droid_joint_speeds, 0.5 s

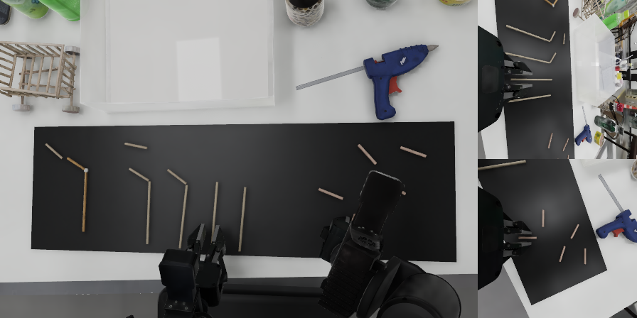R joints -11 -48 37 -103 -115 30 -72, 368 -265 30, 19 -8 -98, -39 -92 0, 19. L joints 12 2 -36 -108 22 44 43, 357 -23 34, 70 -7 -71, -10 -100 0, 21. Camera 444 -207 862, 5 16 -99, -1 -99 -16

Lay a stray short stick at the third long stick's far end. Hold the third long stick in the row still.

[-0.01, 0.03, 0.03, 0.08, 0.06, 0.02, 0.08, 0.91, -0.08, 0.11, -0.10, 0.13, 0.16, -0.19, 0.10, 0.90]
